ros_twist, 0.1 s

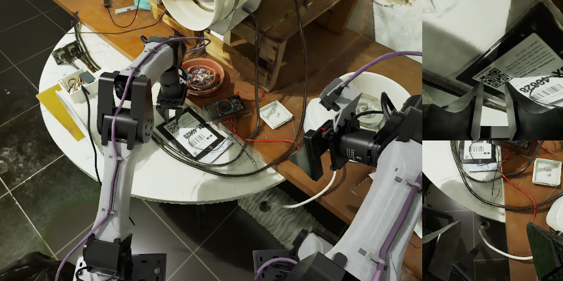R 195 -207 210, 66 56 -51, 65 -76 0, 87. L 439 107 -2, 2 0 -100, -16 -99 0, 27. Camera -118 5 697, 56 -2 -83, -3 -100 0

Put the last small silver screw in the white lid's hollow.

right_twist: {linear: {x: 0.000, y: 0.000, z: 0.000}, angular: {x: 0.00, y: 0.00, z: 0.00}}
right_gripper: {position: 0.087}
left_twist: {linear: {x: 0.000, y: 0.001, z: -0.013}, angular: {x: 0.00, y: 0.00, z: 0.00}}
left_gripper: {position: 0.028}
